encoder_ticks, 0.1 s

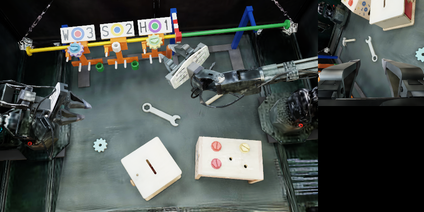R joints 0 -6 21 -75 49 -92, 151 -18 302, 72 59 -37, 65 -75 8, 32. L joints -4 -62 53 0 47 62, -10 243 251, -7 -78 -62, -43 58 -69, 38. Camera -309 23 1003, 37 -1 -93, -6 -100 -2
2053,1981,2283,1199,2610,998,32,1999,1340,2655,2044,2584,2751,38

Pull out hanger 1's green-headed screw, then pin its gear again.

2030,2000,2257,1165,2604,1015,33,1999,1340,2655,2044,2584,2751,39
